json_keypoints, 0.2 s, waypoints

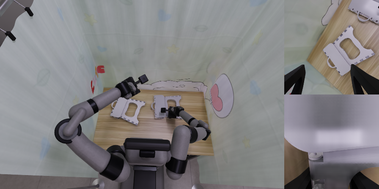R 415 -222 15, 0 14 -99, 100 -7 -1, 42. L 381 94 542, 54 -13 -83, -75 -54 -40, 57. Camera -119 22 1350, 49 2 -87, 5 -100 1
{"right": {"points": [414.9, -238.5, 133.8, 383.9, -219.7, 15.3, 445.9, -223.7, 14.7]}, "left": {"points": [316.8, 109.9, 641.8, 352.6, 73.2, 526.7, 410.2, 114.6, 557.3]}}

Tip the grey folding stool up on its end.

{"right": {"points": [398.0, -247.2, 151.8, 390.6, -213.4, 36.5, 410.5, -215.3, 36.4]}, "left": {"points": [316.5, 109.2, 639.5, 351.6, 72.3, 524.1, 409.9, 113.7, 554.9]}}
